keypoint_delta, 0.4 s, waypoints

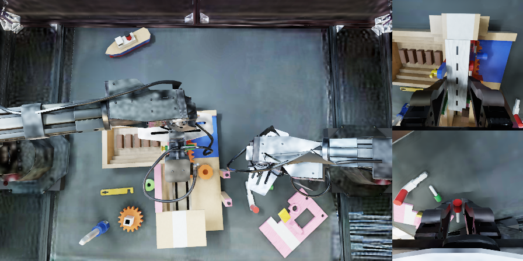R 189 615 -17, 33 93 -15, 42 0 91, 13. L -51 563 63, -11 99 -10, 99 12 7, 28. Camera 699, 0 99 12, 100 0 0

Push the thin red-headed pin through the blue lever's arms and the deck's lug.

R507494509501496497495496471 L501500500470497498526503502
